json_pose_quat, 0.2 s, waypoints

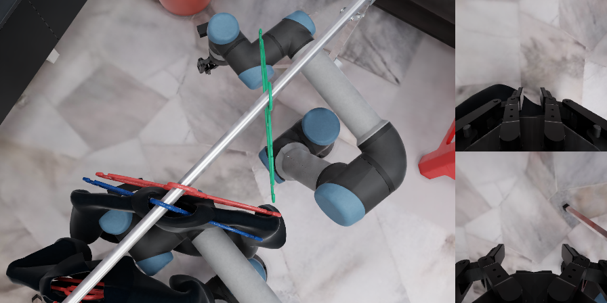R 332 -254 312, 1 0 -100, -67 -74 0, 85. L 321 204 302, -7 -18 -98, -68 -71 18, 27. Camera 83 202 1869, 8 -15 -99, -89 -46 0
{"right": {"position": [0.332, -0.254, 0.312], "rotation": [0.001, 0.933, -0.359, 0.005], "gripper": 0.085}, "left": {"position": [0.321, 0.204, 0.302], "rotation": [0.098, 0.924, -0.369, -0.001], "gripper": 0.027}}

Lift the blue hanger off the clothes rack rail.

{"left": {"position": [0.298, 0.127, 0.310], "rotation": [0.265, 0.889, -0.374, 0.006], "gripper": 0.024}}
